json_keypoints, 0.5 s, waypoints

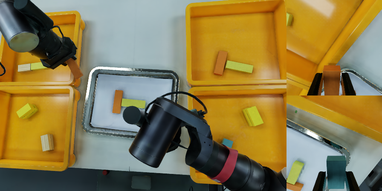R 151 -171 98, 0 -1 -100, -92 -40 1, 29. L 391 177 103, 0 0 -100, 56 -83 0, 28. Camera 154 -198 720, 17 16 -97, 3 -99 -15
{"right": {"points": [151.6, -170.2, 218.0, 173.4, -161.4, 97.9, 128.8, -180.9, 98.2]}, "left": {"points": [390.8, 177.7, 223.1, 404.5, 157.3, 103.2, 377.8, 197.3, 103.0]}}

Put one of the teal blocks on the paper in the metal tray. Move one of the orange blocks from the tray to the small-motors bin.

{"right": {"points": [183.0, -63.1, 185.1, 192.7, -63.2, 65.1, 172.7, -63.1, 65.2]}, "left": {"points": [435.5, 295.4, 188.6, 437.3, 285.9, 68.6, 433.9, 305.6, 68.6]}}
